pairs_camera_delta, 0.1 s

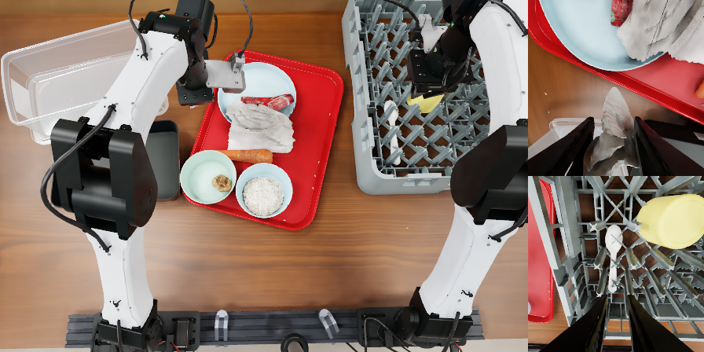R 305 -163 713, -1 32 95, 100 -1 1, 22. L -138 -179 777, -4 11 99, 12 99 -11, 41. Camera 789, 0 -30 -95

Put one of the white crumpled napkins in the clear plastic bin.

R: position x=+0 y=+0 z=+0 rotation rx=+0.0 ry=+0.1 rz=+0.0 grip=+1 | L: position x=-1 y=-1 z=-1 rotation rx=+0.1 ry=+0.2 rz=-0.8 grip=-5
